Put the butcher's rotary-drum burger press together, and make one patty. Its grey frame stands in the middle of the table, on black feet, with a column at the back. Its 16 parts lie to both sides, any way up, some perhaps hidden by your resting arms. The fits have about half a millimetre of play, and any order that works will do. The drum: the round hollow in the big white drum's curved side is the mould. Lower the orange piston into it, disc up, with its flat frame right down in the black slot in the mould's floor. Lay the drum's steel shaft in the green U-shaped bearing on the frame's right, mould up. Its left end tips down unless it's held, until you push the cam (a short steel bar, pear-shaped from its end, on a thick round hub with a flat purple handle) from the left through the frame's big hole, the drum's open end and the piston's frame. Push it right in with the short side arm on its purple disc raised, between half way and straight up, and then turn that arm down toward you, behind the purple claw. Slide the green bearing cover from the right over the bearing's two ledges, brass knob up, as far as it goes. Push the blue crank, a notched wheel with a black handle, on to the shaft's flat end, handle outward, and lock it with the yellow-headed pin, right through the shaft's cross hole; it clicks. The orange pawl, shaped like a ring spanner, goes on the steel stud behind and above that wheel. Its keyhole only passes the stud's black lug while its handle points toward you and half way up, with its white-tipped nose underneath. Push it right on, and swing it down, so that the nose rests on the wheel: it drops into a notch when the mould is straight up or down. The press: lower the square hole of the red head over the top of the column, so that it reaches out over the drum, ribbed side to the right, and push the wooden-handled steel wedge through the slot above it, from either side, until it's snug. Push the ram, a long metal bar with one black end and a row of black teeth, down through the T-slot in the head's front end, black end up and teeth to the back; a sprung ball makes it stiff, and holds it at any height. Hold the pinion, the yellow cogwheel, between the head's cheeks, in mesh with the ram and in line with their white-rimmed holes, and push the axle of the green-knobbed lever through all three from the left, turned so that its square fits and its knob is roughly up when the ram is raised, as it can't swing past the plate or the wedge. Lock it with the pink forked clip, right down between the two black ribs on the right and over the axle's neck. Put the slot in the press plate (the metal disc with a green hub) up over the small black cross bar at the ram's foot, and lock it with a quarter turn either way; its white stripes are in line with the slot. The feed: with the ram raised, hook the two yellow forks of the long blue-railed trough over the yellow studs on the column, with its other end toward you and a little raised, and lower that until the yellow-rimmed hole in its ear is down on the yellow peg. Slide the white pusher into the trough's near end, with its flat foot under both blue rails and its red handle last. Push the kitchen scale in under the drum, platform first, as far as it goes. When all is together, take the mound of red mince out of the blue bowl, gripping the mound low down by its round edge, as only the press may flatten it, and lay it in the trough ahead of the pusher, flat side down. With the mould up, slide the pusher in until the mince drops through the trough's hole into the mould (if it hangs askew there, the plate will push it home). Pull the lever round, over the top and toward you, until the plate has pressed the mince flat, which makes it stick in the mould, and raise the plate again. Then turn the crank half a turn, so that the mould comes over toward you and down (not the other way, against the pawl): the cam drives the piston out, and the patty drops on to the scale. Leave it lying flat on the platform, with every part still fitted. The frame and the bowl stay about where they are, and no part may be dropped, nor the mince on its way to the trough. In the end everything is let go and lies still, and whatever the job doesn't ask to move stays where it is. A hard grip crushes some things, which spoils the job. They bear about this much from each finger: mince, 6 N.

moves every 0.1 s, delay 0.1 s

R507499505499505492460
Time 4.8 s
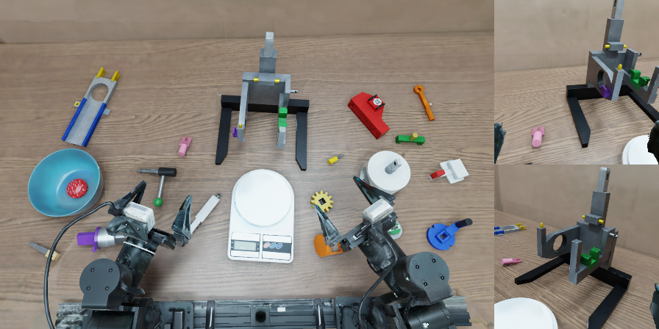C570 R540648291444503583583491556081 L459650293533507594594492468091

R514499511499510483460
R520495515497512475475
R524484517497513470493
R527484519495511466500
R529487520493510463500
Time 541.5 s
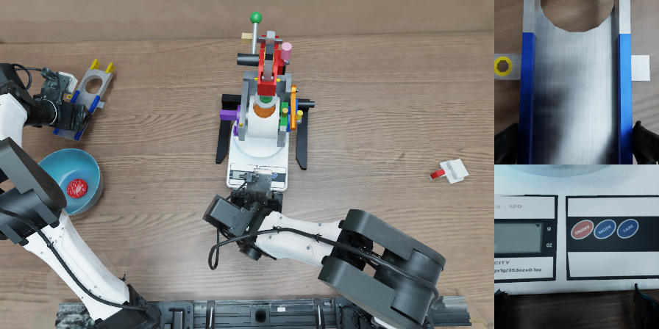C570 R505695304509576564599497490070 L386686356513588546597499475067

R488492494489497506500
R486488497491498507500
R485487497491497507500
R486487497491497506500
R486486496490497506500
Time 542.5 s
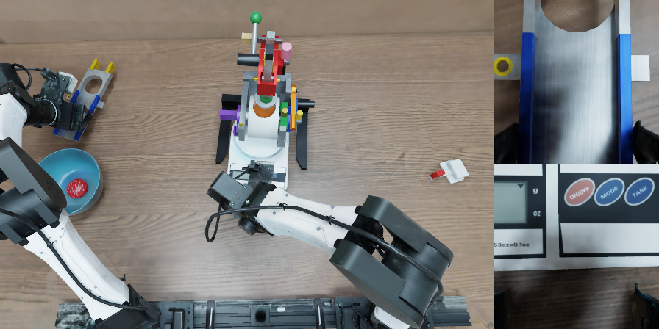C570 R505696302505592539600498491070 L386686356513588546597499475067

R489491503496498503500
R491494503496498502500
R491495503496498502500
R492496502496498502500
R492495502496498502500
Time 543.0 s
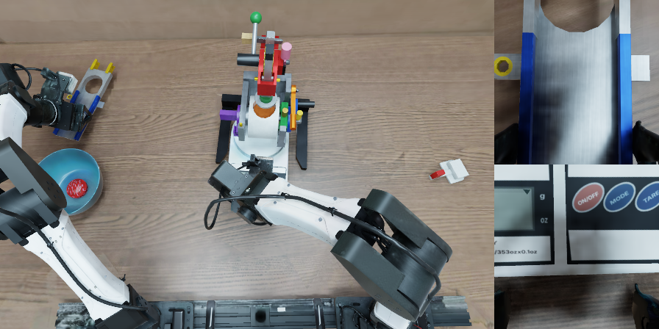C570 R505696303503595531600500491070 L386686356513588546597499475067

R492495503496498502500
R492495503496498502500
R492495504497499501500
R493495504
R492494503
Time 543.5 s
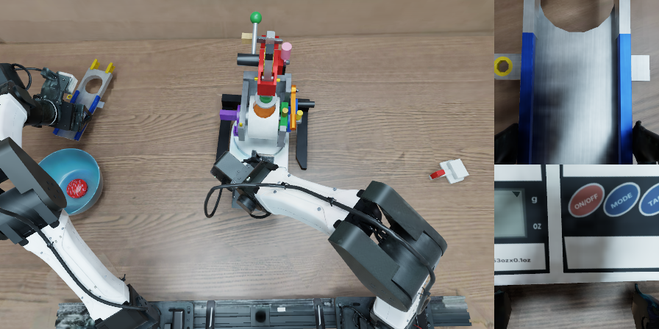C570 R505697303502597524600500491070 L386686356513588546597499475067

R493494502
R493493502
R494493502
R493493502
R494494502
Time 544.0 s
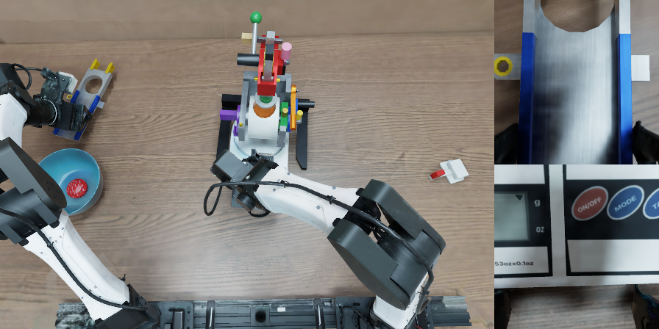C570 R504696304502597524600500491070 L386686356513588546597499475067

R496496502
R499497501
R499498500
R499498501
R499498501
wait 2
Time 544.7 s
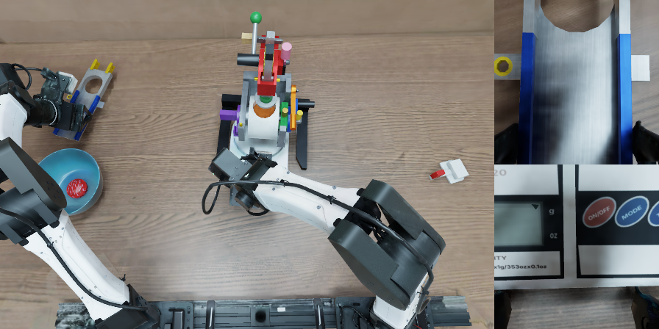C570 R503695304502597525600501491070 L386686356513588546597499475067

hold
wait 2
R501500502
R501501504
R502500507501501499500
R503500510
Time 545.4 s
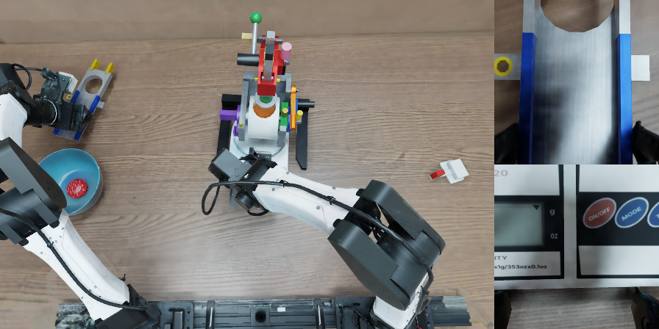C570 R503695305502597525600500492070 L386686356513588546597499475067

R503500512502502499500
R504502512503502499500
R506502514504503499500
R506501517505504499500
R507500520505504499500
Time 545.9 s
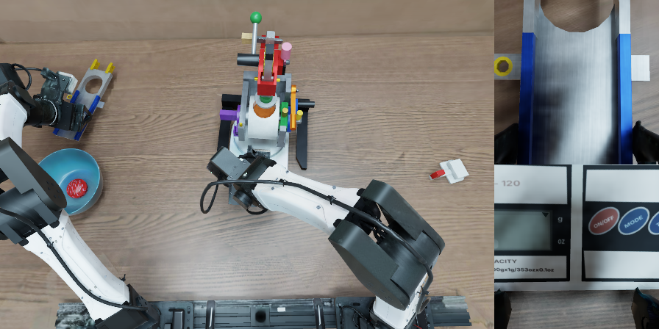C570 R503694305502597526600500493070 L386686356513588546597499475067

R507500522506505499500
R507500523506505499500
R508501521506506498500
R509502519505505498500
R509502517505505498500
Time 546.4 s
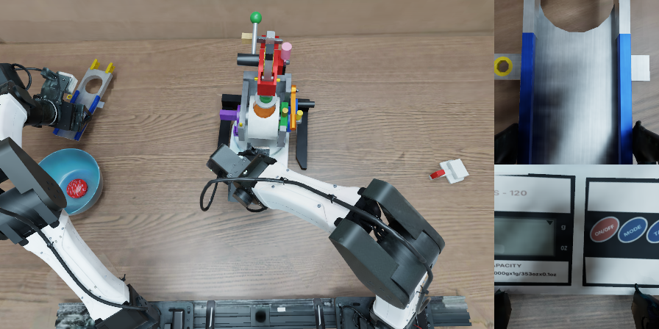C570 R503693308502596529600500493070 L386686356513588546597499475067

R509504513503505498500
R509504512503505498500
R507505507501504498500
R506506503500503499500
R505507500499502499500
R505507497498502499500
R504508495497502499500
R504508492496501499500
R503509489495501499500
R503509488495501499500
R503509488495501499500
R503509488495501499500
R503509488495501499500
R503509488495501499500
R502509490495500499500
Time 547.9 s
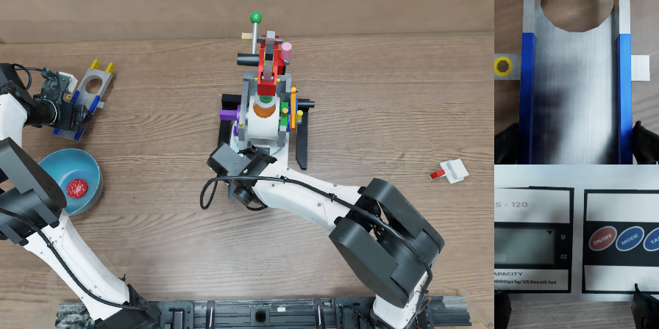C570 R503693308502596529600501492070 L386686356513588546597499475067

R503509490495500499500
R503508491496499499500
R503508492496499499500
R503508492496499499500
R503508493496499499500
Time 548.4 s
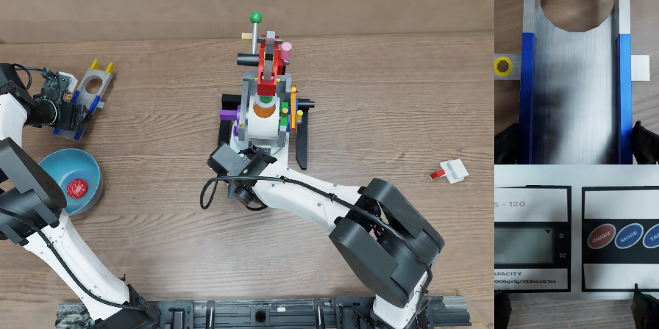C570 R503693308502596529599501490070 L386686356513588546597499475067

R503507493497499499500
R503507493497499499500
R504508493496499499500
R504508493496499499500
R503507493497499499500
R503508493497498499500
R503507493496499499500
R504507493496499499500
R502501489497499499500 L504492502500498499490
R500495485498499499500 L509484504500496497490
R500486486499500499500 L518472505500494496490
R499477488501500500500 L526459509501494496490
R496468497506503503500 L536443512502493497490
R497460502509506505500 L541427513504493498490
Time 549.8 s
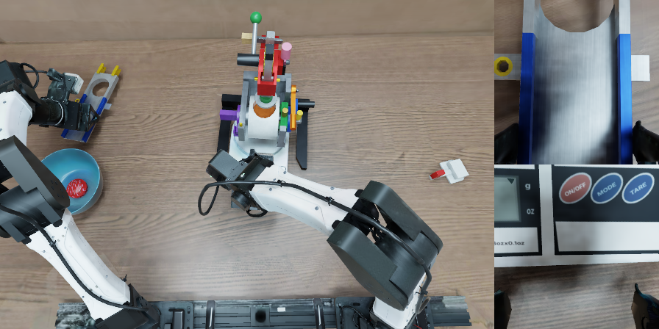C570 R507694300510597520599492489070 L396684355518590539597488481067

R508458504513511505500 L545419512504492499490
R518457505517515504500 L548420508504491499490
R537462510519521501500 L551429502502490498490
R550466516521526499500 L552438496500490498490
R559466523522529498472 L553444491499489499490
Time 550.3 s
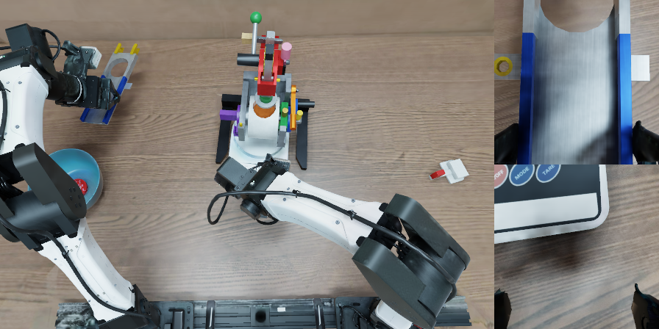C570 R517689297518595525595490471070 L417664355521591537598483486067

R565463528523531497472 L553446489498489499490
R566462529523530496486 L554448484498489500490
R566462528523528494500 L554451481499488501490
R567464526522526493500 L552454477499488502490
R568466524522525492500 L551458471498487502490
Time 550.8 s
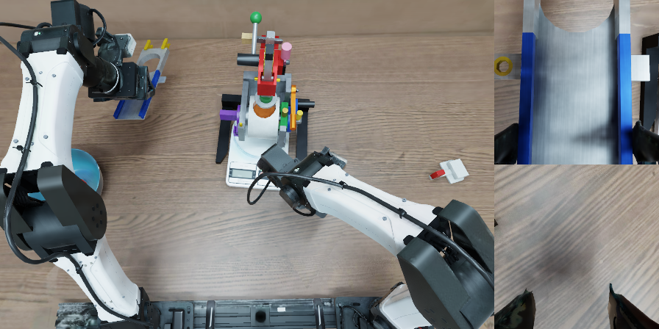C570 R545684303539588527575487435042 L443650349521593531598480495067

R570469522521523492500 L548465465496487503490
R570471520519522491500 L546471462496486504490
R570475519517519491500 L543476458495486505490
R569478519517517491500 L541478455496486506490
R569482517515515491500 L537481451497486507490
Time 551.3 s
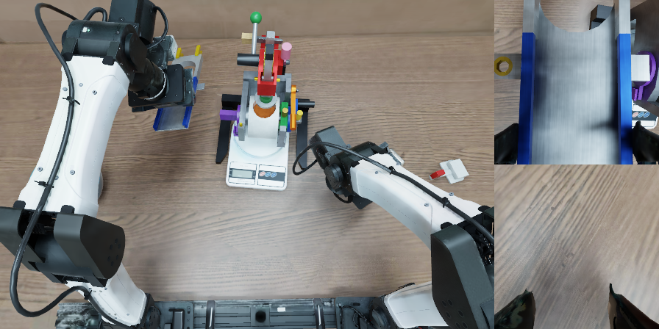C570 R574682307556580521548489413042 L467640333518596524598481504067

R568484516512512490500 L534482449499486508490
R563485514510509490500 L529484446500486510490
R558488511508507490500 L525486446502485511490
R550490508506505491500 L520489444505486511490
R544492506504503491500 L517491444507487512490
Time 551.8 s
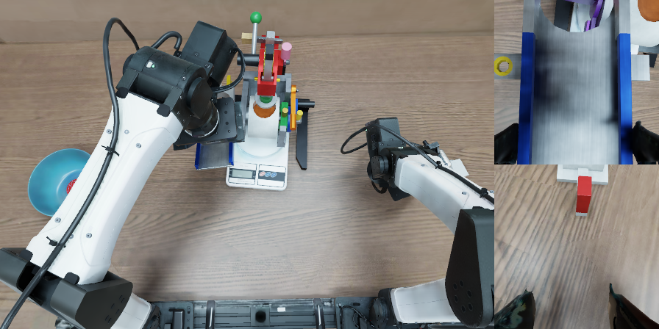C570 R600684311564575518530497405042 L488636307508598520599490511067

R535490506504502492500 L512494444511491512490
R529488506505502492500 L510497447514494512490
R520486506505501493500 L510505454516501511490
R513484505504500494500 L512511461518506509490
R509483505504500494500 L512520478518508506490
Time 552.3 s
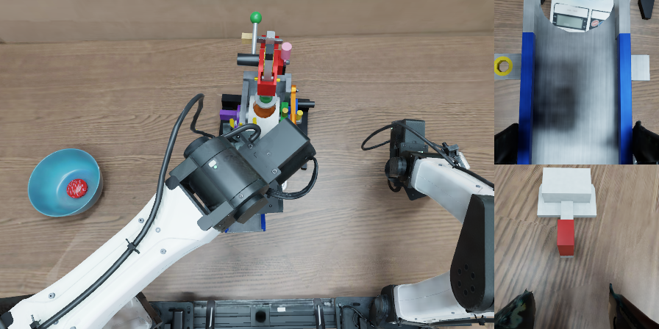C570 R606686311566573517528498404042 L500638284503596528600497502067

R508483506504500494500 L511524490516508504490
R508483506504500494500 L501523508513503503490
R508483506505500494500 L492520517511499504490
R507484506505500495500 L489514521510497504490
R505487504504501497500 L488509521509496504490
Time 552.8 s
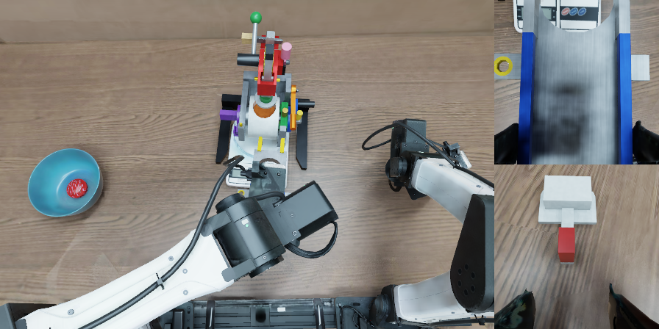C570 R608685312568571518528497404042 L506650281508593535600494493067

R503489503503501498500 L487503518508496505490
R501491503503500499500 L487500514508497505490
R500494503 L488499512508498506490
R500496502 L488499512507498506490
L488498511507498506490
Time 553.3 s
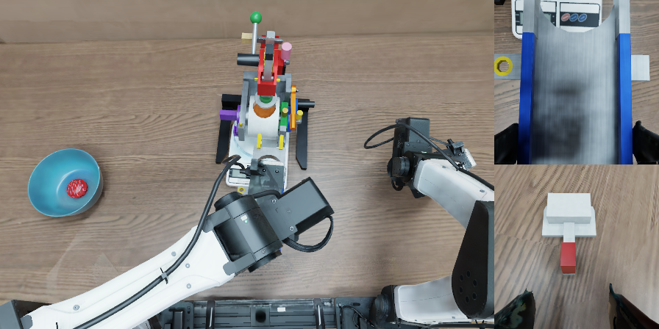C570 R609682312569569520528499404042 L506651283509593536600493494067

L488499511507498505490
L489499510507498505490
L491498508506498504490
L495496506504498502490
L497496504
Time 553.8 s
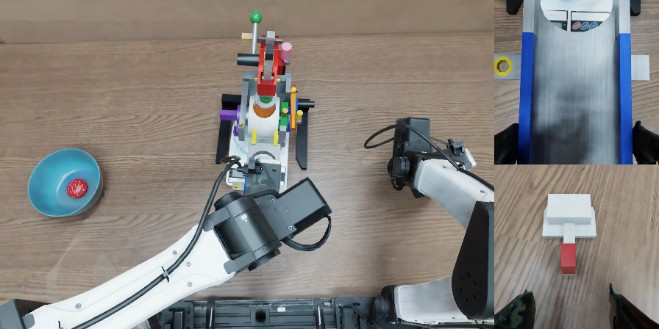C570 R609682312570569520528499404042 L504652285503591541600499495067

L499497502
L500498500
L500498499
L501498499
L501498499
L501498499
L501498499
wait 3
L501499500
R504507503499499501500 L501499503500501500490
R508514504498498501500 L501500507
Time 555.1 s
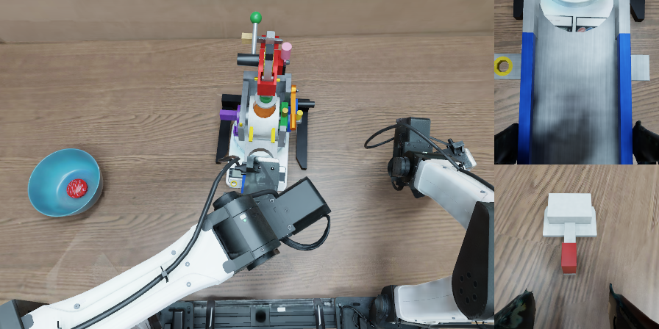C570 R610682314569569522528502404042 L503651286502591542600499496067

R512520504496498501500 L502500510
R513528501493498502500 L503499512501502500490
R508527497492498502500 L505500509
R507524498494499502500 L506502509
R507522499495499501500 L506502510
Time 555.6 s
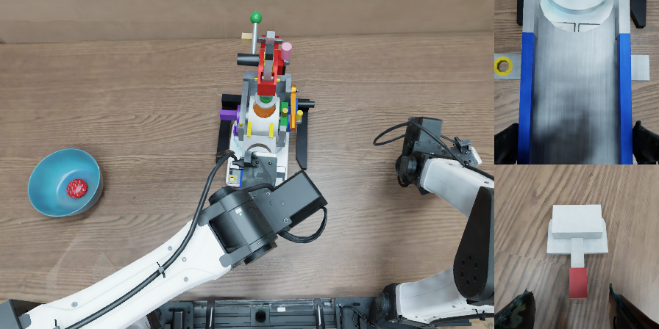C570 R614685316569569522529503404042 L502650288503590543600499495067

R508524498495499501500 L506503511
R505521496494499501500 L507504509
R503519496495499501500 L507507509
R503519496495500501500 L507508510
R504520496496501501500 L507508511
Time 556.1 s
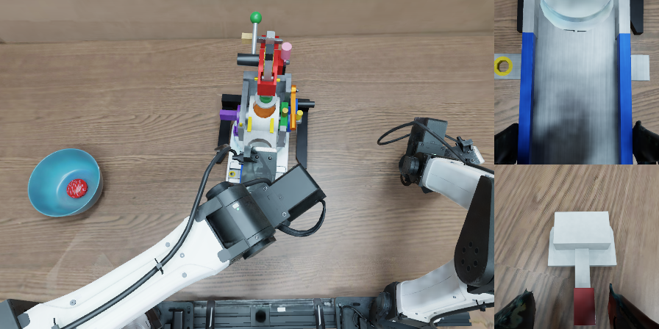C570 R618688317569568523528504404042 L502650290503590544600499495067

R504520495496501501500 L507507509
R502516495496500501500 L507507510
R499515494495500501500 L507507511499501500490
R498515494495499502500 L507507510
R498515494495499502500 L506507507
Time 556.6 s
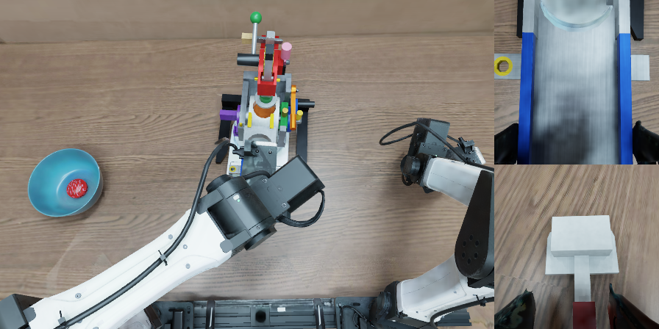C570 R619690318569568523528504404042 L502650293503590544600499496067

R498515494495500502500 L507507506
R498512495496500501500 L507507505
R498508496 L507507505
R499503498 L506507505
R499502498 L504506503
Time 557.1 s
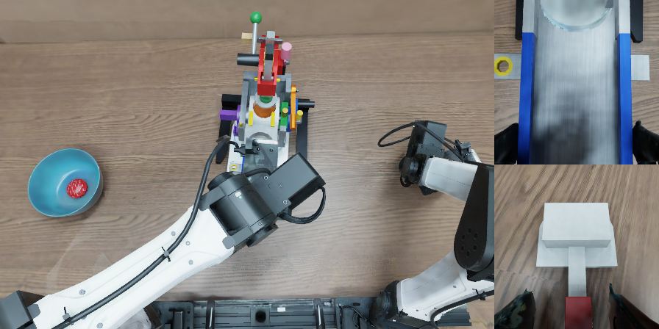C570 R619692317569570521528501404042 L503651294503590544600499495067

R499502498 L503503501
R499502498 L502500501
R499502498
R499501498
R499501498
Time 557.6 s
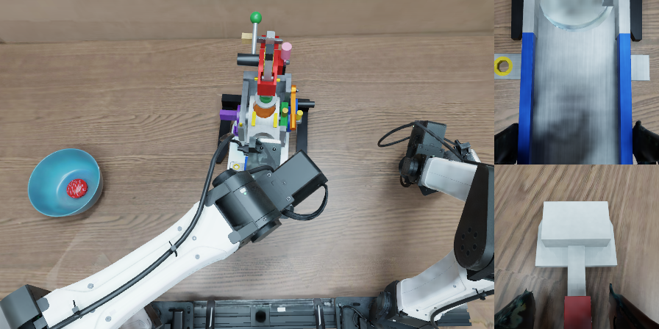C570 R619693317569570520528501404042 L504651294504590543600499494067

hold
hold
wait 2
R501500500500500500460
R501500500500500500460
R500500500500500500483
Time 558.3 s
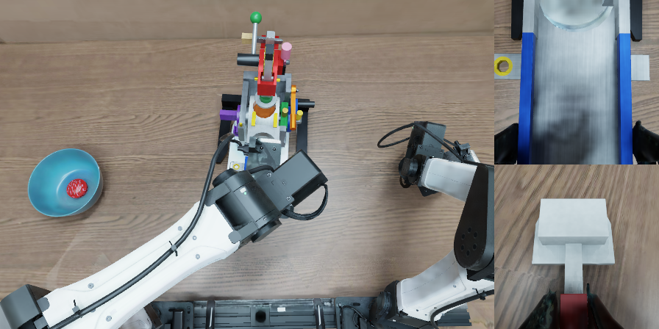C570 R619693316569570520528500404012 L504651294503590543600499494067

R500500500500500500489
R500500500500500500489
R500500500500500500489
R500489502 L500501505
R500478504502500500490 L501501511500501500490
R500468504502500500490 L501501514
R501459506504500499490 L502501514
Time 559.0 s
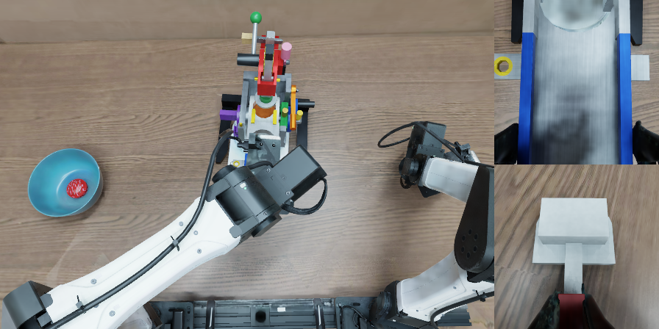C570 R618692312567572515528494404012 L504652298503590543600499495067

R502461513507500498490 L502500514
R504466518509500498490 L503500514
R504475516508500498490 L503500514
R503479514507500498490 L503499515
R503479514507500498490 L502499515498502500490
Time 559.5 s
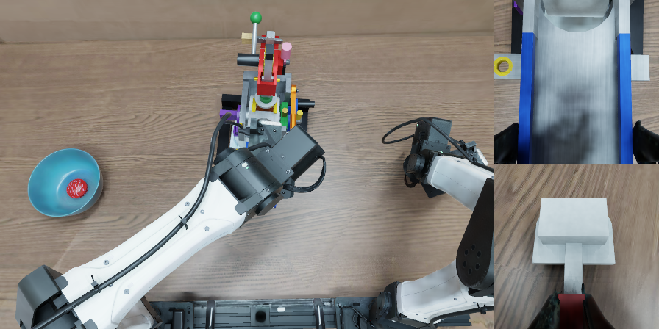C570 R618688313568572515528494404012 L505652304503590543600499495067

R503479514507500498490 L502499515
R503481512507500499490 L502499509
R502487507505500499490 L502500506
R501495503 L502500506
L501500505
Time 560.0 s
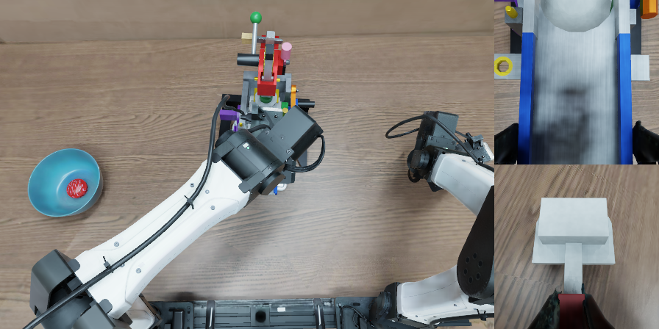C570 R619683316569570520528500404012 L506651310504590543600498495067

L500500505
L501500505498501500490
L501500504
L500500504
L499500503498500501490
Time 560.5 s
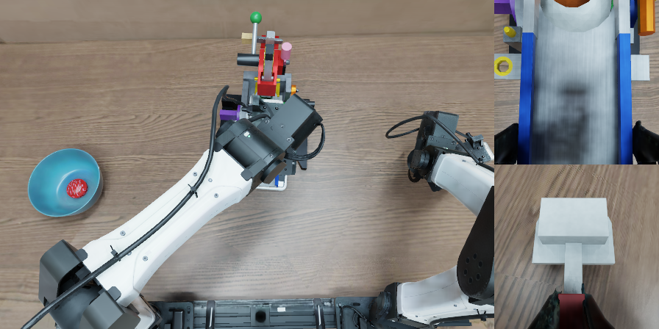C570 R619683316569570520528500404012 L506651314504591542600498495067

hold
hold
L499501497
L499501497
L500501498
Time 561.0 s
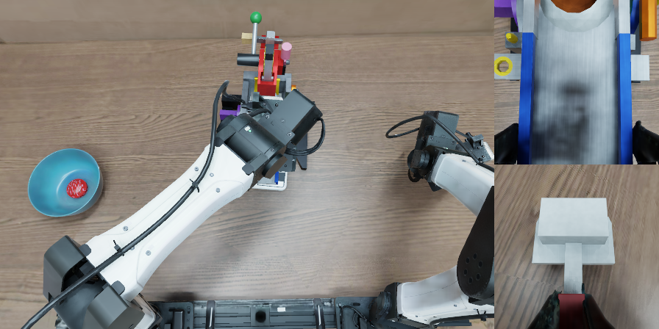C570 R619682316569570520528501404012 L506651314503591541600498495067

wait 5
L500500501
L500500503
L500500504
L499500504
L498500504
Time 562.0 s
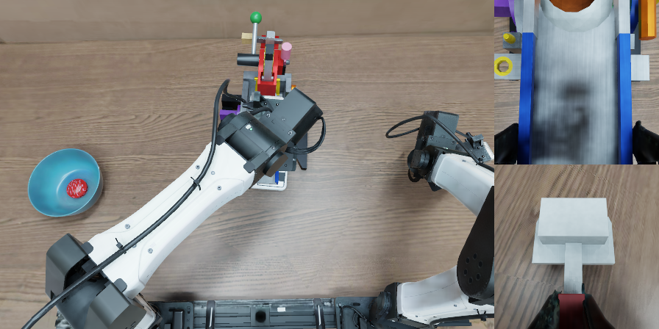C570 R619682316569570520528501404012 L506651315504591541600499495067

L499500503
L499500503
L500500503
L499500503
L499500503
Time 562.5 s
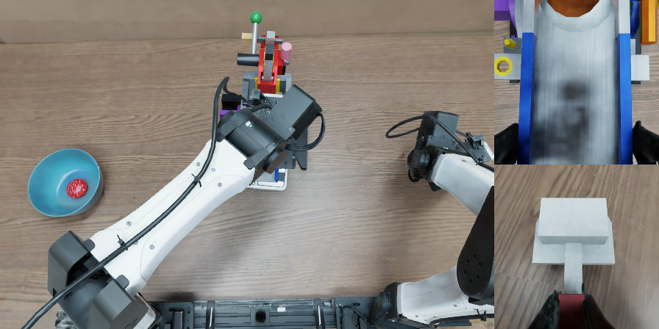C570 R619682316569570520528501404012 L506651316504591541600499494067

L499500503
L500500503
L500500504
L499500504
L499500504
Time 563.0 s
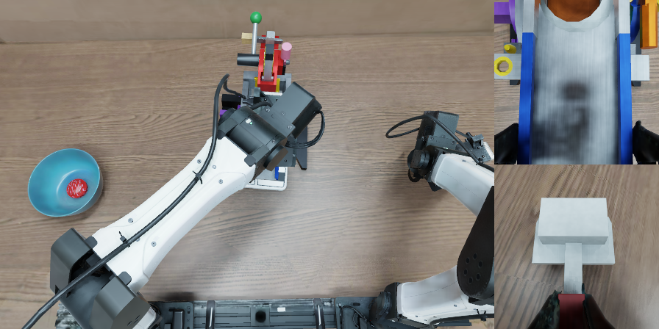C570 R619682316569570520528501404012 L506651317503591541600499495067

L500501504
L500501505
L500501505
L500500505
L501500505
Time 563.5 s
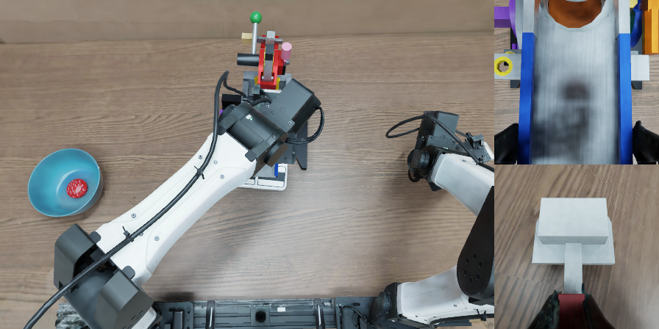C570 R619682316569570520528501404012 L506652318503591541600499495067

L501500505
L500501505
L500500504
L500500503
hold
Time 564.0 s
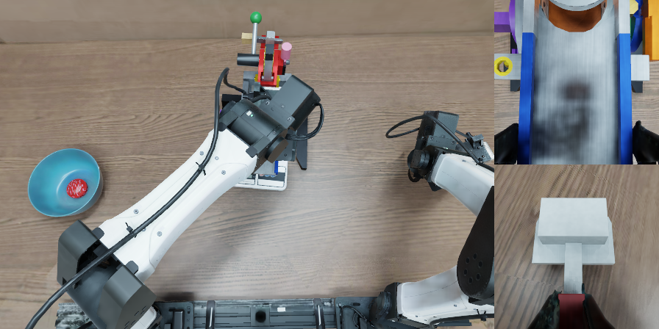C570 R619682316569570520528501404012 L506652319503591541600499495067

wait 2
L500500502
L500500503
L500500503
L499501502501500501490
L500502501502500501490
L501504499
L501505499503500501490
L501506498504500501490
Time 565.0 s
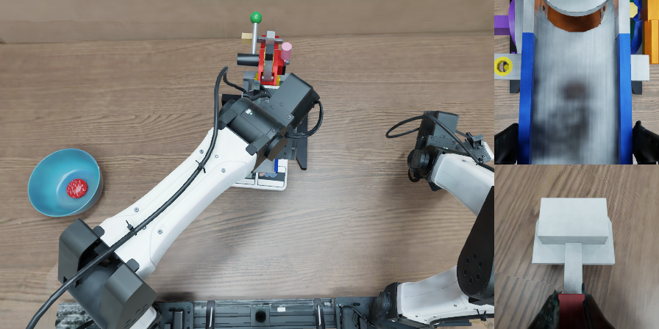C570 R619682316569570520528501404012 L506652320503591541600499495067

L499507498505500501490
L499507498504500500490
L499507497504500500490
L500507497504500500490
L500507497504500500490
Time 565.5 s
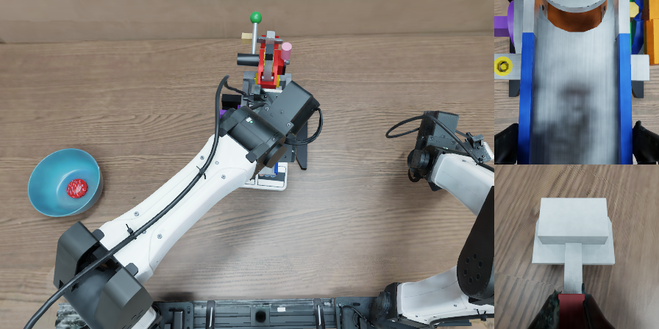C570 R619682316569570520528501404012 L506654320503589545600499495067

L500507497505500500490
L501507496505501500490
L501507497504501499490
L501505497503500499490
L501503497
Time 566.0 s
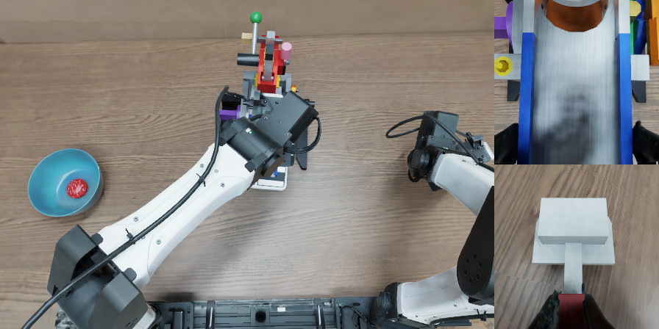C570 R619682316569570520528501404012 L506655320503587548600499494067

L501503497
L500502497
L500503497
L501503497
L501502497
L501502497
L501502497
L500502498
L500502498
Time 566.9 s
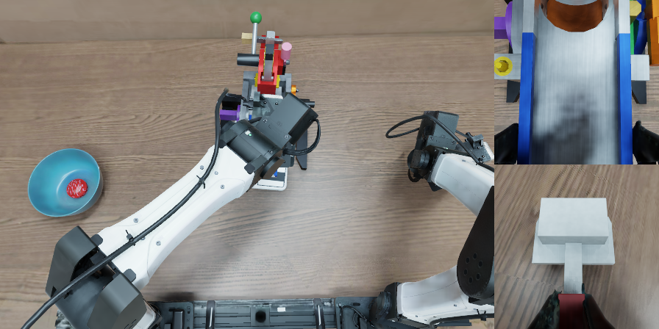C570 R619683316569570520528501404012 L506656320504587549600499494067

L500501498
L500501497
L500501498
L499501498
L499501498
L499501498
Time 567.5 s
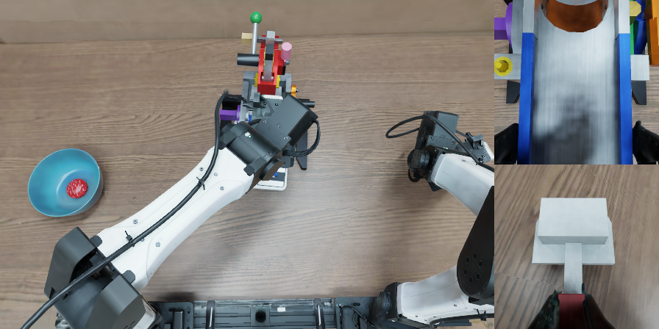C570 R619683316569570520528501404012 L506656320504586550600499494067

L500501498
L500501498
L499501498
L500501498499500500524
L500501498499500500524
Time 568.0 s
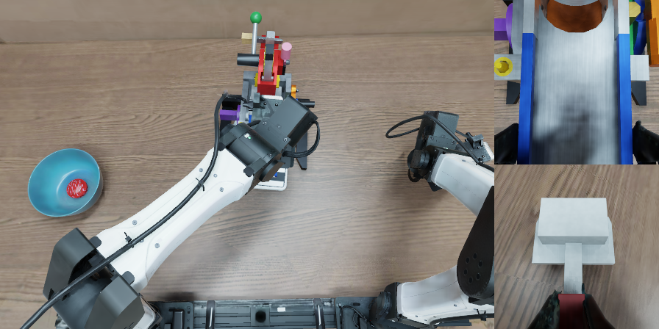C570 R619683316569570520528501404012 L506656320504586551600499494069

L499501498499500500519
L498502497
L498502497
L499501498
R491495504501498501490 L499492494
R482490509502496501490 L499484490500499500500
R470483512502493502490 L502475490
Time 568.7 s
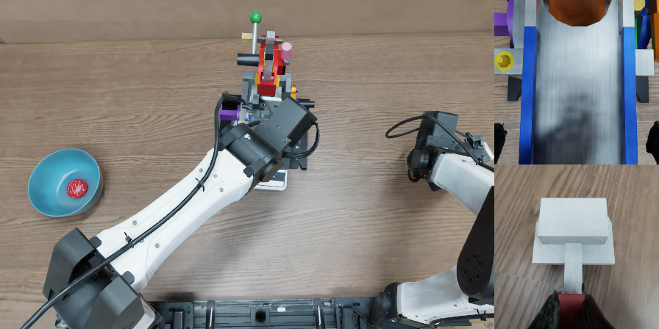C570 R617683316568571520529499404012 L505656318502588548600501495089

R464474516504491502490 L504469492503501498500
R471471515507493501490 L504471497504501498500
R471467515508493501490 L500475502504500498500
R467467511507492502490 L495479504502499499500
R461466511506491503490 L491480506
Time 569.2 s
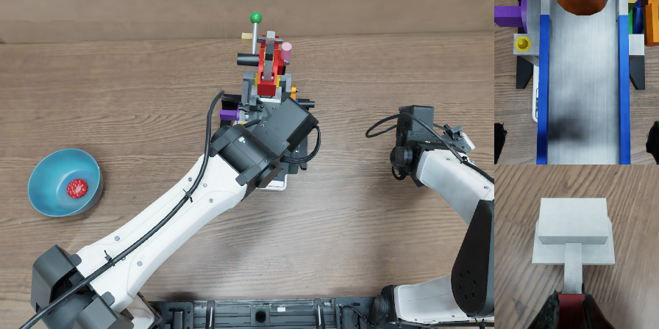C570 R602677319563573527542498409012 L503650314502588547600500495089

R471470511507493502490 L495481507
R472470509507494502490 L487483511502498499500
R468470505505493503490 L481485514501497500500
R461467505505491503490 L475485516500497501500
R469469507507493503490 L481485514
